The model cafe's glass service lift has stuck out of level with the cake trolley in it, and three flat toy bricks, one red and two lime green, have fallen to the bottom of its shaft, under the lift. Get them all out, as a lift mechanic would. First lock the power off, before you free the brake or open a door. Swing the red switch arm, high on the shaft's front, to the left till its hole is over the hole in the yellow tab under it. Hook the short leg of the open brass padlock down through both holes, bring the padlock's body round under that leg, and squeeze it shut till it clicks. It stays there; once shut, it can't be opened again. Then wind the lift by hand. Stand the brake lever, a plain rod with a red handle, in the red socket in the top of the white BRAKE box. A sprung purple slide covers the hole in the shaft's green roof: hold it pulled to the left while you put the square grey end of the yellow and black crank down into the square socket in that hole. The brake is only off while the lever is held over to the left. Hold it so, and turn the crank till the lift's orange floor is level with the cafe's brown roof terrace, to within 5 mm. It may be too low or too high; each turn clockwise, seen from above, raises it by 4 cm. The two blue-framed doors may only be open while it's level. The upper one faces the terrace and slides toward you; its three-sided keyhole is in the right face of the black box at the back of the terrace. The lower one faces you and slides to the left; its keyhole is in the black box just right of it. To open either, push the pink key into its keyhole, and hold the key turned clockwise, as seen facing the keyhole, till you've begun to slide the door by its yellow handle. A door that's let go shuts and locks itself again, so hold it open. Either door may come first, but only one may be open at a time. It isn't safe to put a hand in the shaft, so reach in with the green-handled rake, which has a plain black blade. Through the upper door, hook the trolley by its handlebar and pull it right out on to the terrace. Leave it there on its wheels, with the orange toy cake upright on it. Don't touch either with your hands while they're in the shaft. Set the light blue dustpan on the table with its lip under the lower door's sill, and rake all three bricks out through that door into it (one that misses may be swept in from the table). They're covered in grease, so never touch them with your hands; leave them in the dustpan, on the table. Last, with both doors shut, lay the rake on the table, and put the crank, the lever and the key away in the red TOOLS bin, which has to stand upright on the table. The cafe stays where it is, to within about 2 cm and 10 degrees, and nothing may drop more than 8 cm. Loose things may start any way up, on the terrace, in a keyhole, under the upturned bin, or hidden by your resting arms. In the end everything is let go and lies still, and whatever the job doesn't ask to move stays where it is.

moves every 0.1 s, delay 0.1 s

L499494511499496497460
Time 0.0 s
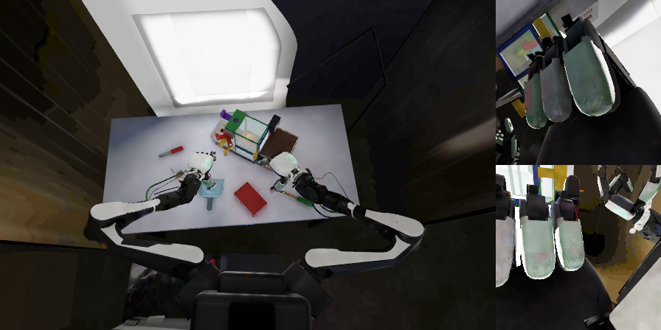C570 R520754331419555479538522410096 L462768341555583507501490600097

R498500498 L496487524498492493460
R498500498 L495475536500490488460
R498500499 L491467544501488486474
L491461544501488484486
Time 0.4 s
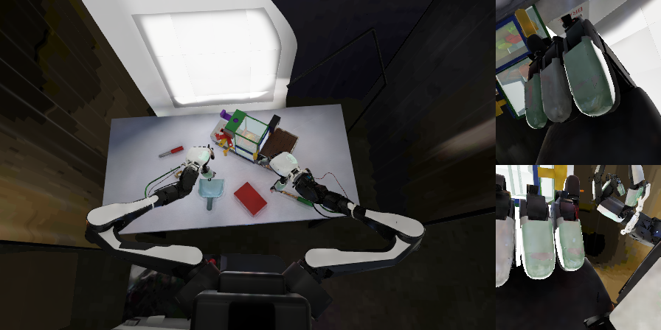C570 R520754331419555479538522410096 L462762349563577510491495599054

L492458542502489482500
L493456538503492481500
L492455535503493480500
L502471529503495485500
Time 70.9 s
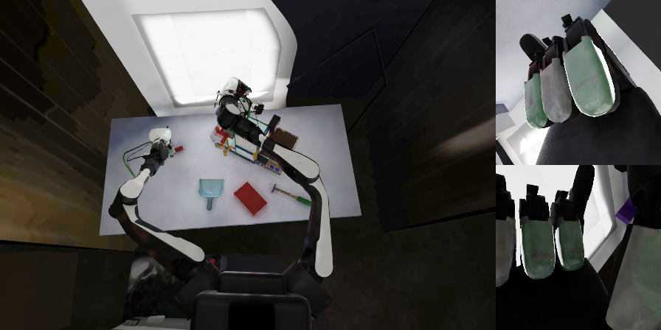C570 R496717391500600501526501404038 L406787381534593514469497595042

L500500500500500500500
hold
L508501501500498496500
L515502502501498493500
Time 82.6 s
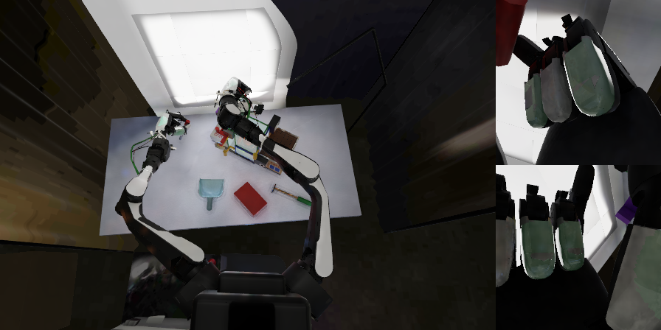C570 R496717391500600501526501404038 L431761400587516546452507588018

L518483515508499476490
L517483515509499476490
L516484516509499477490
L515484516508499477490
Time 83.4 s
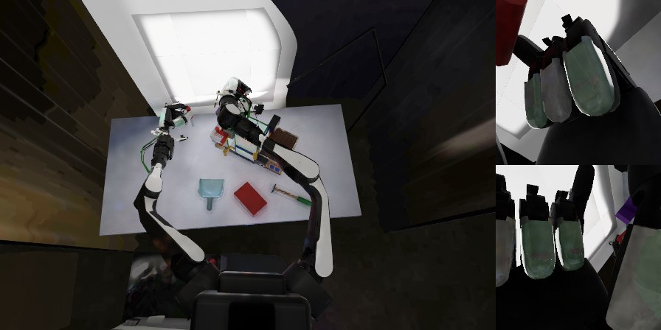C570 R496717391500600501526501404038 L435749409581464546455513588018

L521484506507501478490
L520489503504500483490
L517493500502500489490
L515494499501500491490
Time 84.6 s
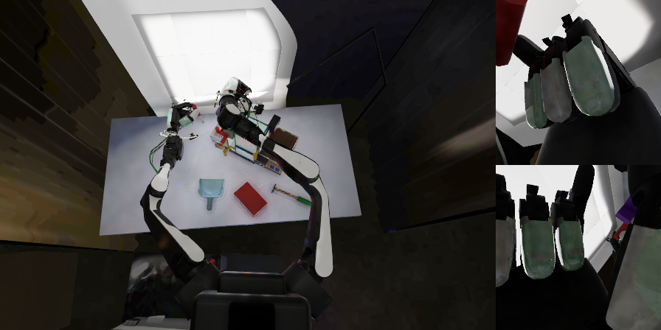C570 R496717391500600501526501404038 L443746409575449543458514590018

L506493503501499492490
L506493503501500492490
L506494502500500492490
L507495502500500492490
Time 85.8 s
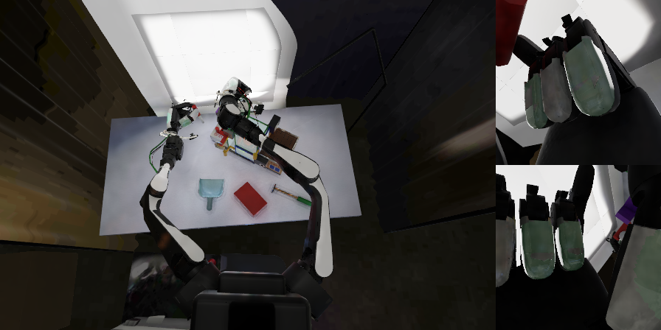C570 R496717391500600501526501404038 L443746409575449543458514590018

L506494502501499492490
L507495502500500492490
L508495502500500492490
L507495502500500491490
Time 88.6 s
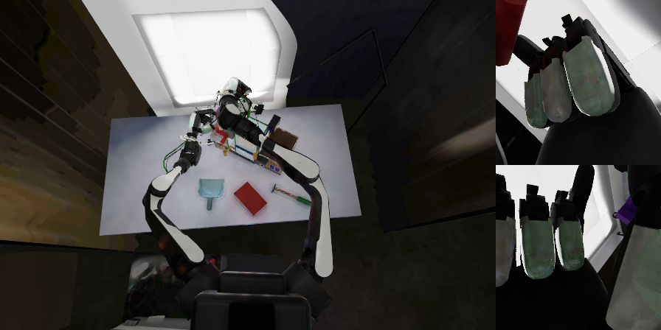C570 R496717391500600501526501404038 L468750400585455528469502595018

L509492502499500492490
L507491502499500492490
L506491502500500492490
L506492502500500492490
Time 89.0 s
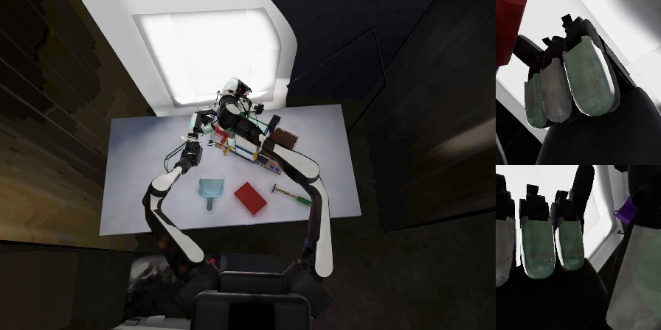C570 R496717391500600501526501404038 L469750399585455528470503595018

L507492503499500493490
L508493502499500493490
L508493502499500492490
L507492502500499492490
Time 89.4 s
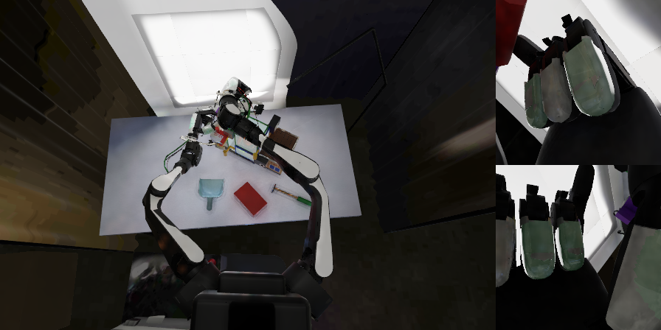C570 R496717391500600501526501404038 L469750399585455528470503595018

L507492502500499493490
L508492502499500492490
L508492502499500492490
L507492502499500492490
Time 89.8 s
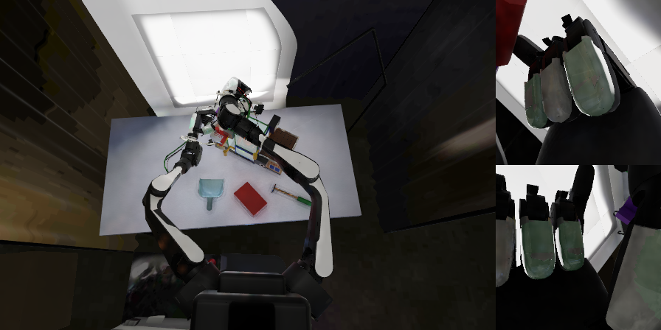C570 R496717391500600501526501404038 L469750399585455528470502595018

L507492502499500492490
L507492502499500492490
L507496502500500493490
L507499502500500494490
L508501502500500494490
L510503501500500494490
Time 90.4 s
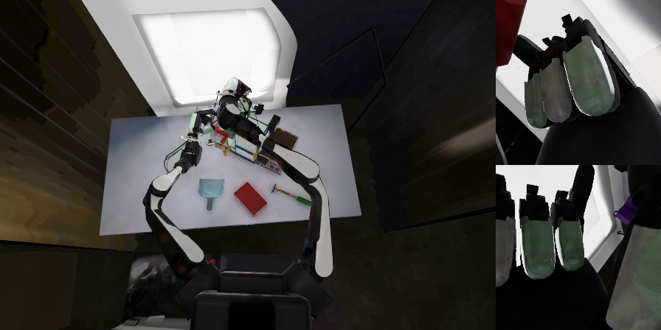C570 R496717391500600501526501404038 L469750399585455528470502595018

L511503501500500494490
L511503501500500494490
L511503501500499494490
L511502501500499494490
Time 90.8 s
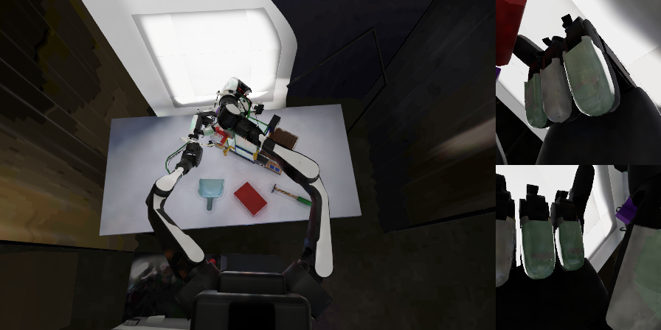C570 R496717391500600501526501404038 L470754399586457527470500595018

L511501500500500494490
L510501501500500494490
L510501501500500494490
L510501501500500493490
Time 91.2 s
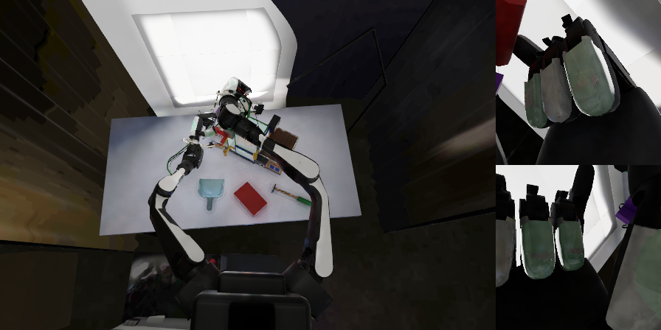C570 R496717391500600501526501404038 L470757399587459527470498595017

L510498501500500493490
L509496501499500493490
L509494502499500492490
L509493502499500492490
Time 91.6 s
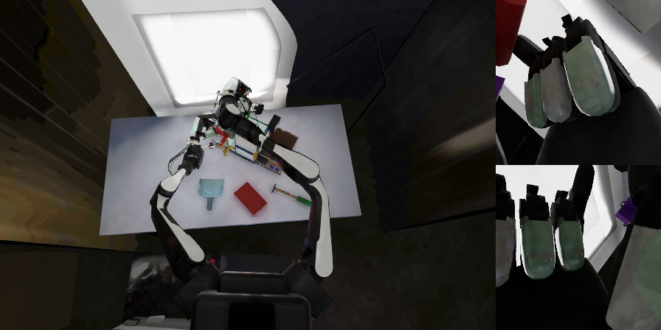C570 R496717391500600501526501404038 L471758399587459527470497595017

L509493502499500492490
L509494501499500493490
L508494501499500493490
L509494502499500492490
L508493502499499492490
L509494502499499493490
L508493502499500492490
L508493501499500492490
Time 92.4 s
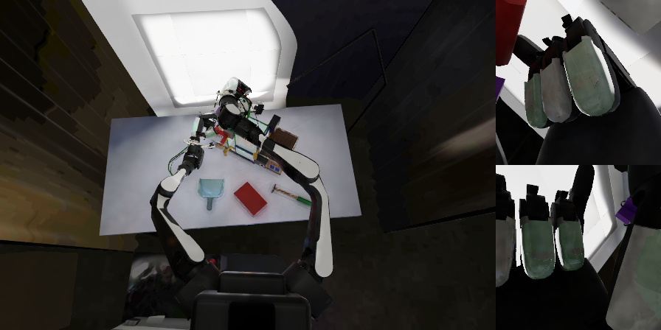C570 R496717391500600501526501404038 L471759399587460527470497595017

L508494501499500492490
R501506500 L509493502500500492490
R501512500 L508493502500500492490
R501517499 L509493501499500492490
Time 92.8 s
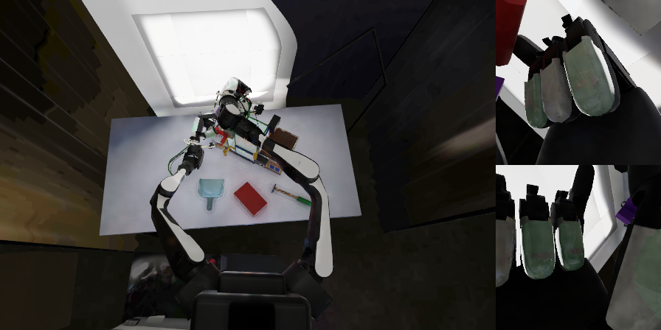C570 R496718391500600501526501403038 L471758399587459527470497595017

R503519499 L509493501499500493490
R504519500 L509493502499500493490
R504519500 L508493502499500492490
R503513500499500500460 L504494504497500488490
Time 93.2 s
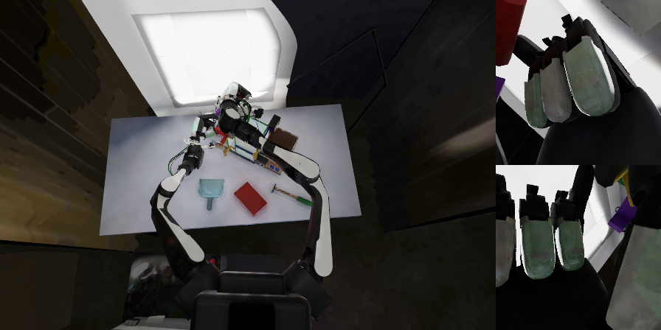C570 R496724391500600501526501403038 L471758399588460526470497595017

R502507500499499500460 L500494506495500485490
R501502500500499500476 L496495508494500481490
R501501500500500500488 L495497509493499480490
R501500500500500500488 L499497507494499484490
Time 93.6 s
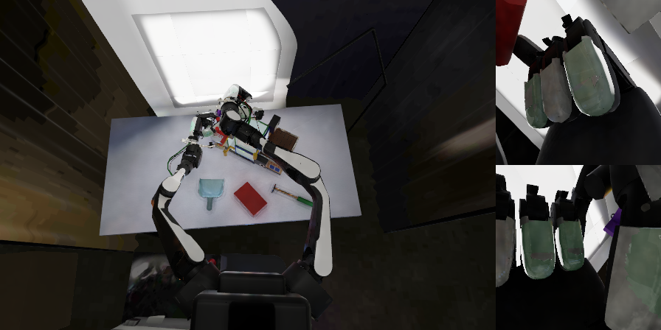C570 R497726391500600500527500404017 L467758400582451529471507595017

R501500500500500500488 L500498507495499485490
L499497507495499483490
L499498507495499484490
L500498506496500486490
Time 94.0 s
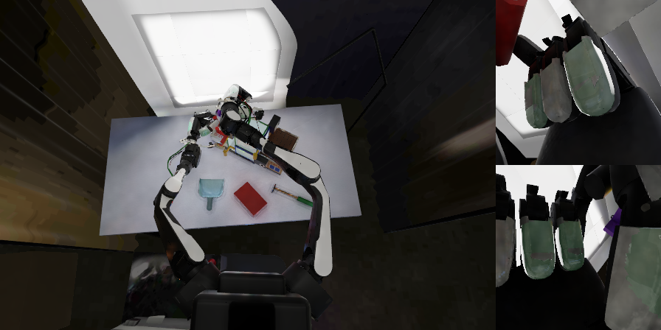C570 R497726391500600500527500404017 L464759402576444533472516594017

L503497505497500488490
L503497505497499488490
L502497505497499486490
L500497506496499486490
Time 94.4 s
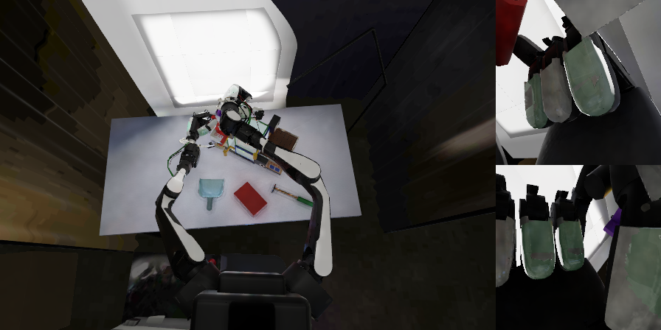C570 R497726391500600500527500404017 L462759403572440534473522594017

L503497505497499488490
L505496503499499490490
L506495503499499491490
L507495503499499492490
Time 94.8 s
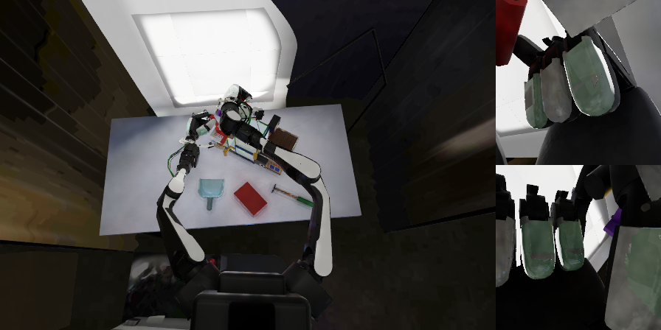C570 R497726391500600500527500404017 L461760404570438536474525593017

L506495503499499492490
L506495503499499492490
L506495503499499492490
L506495503499499492490
L506495503499499492490
L506495503499499492490
L505496502499499493490
L505496502500500495490
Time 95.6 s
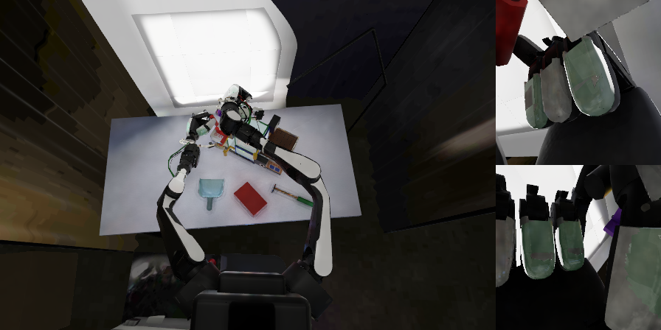C570 R497726391500600500527500404017 L461760404568437537474527593017

L505497501501500497490
L504497501
L504498500
L504498500
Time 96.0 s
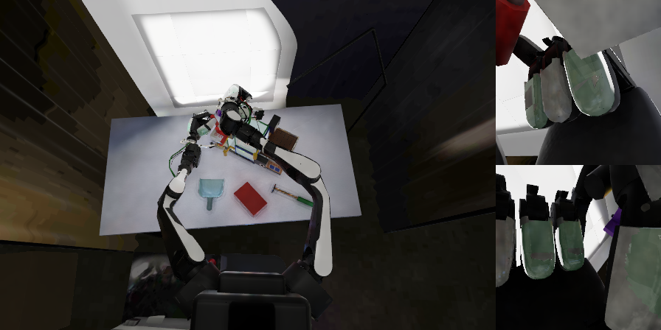C570 R497726391500600500527500404017 L461760405567435538474527593017

L503498501
L503498501
L503498501
L503498500
L504498500
L503498501
L502497501
L502497501
R499500495 L503498501
R498501491 L502497501
R498501487 L503497500
R497502485 L503498500
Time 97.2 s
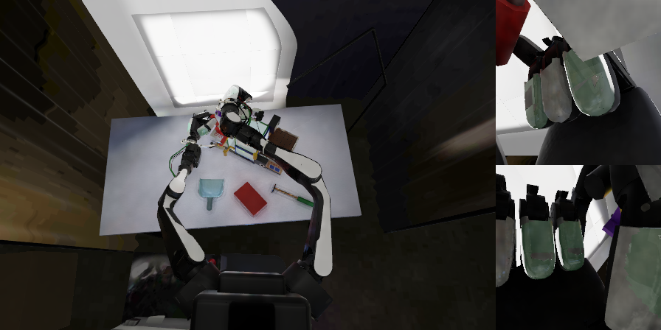C570 R497726390501600502527501404017 L462760404567435537474527593017

R497502484498499501490 L502497501
R495502483 L502497501
R494502483 L501497501
R492502483 L501497501
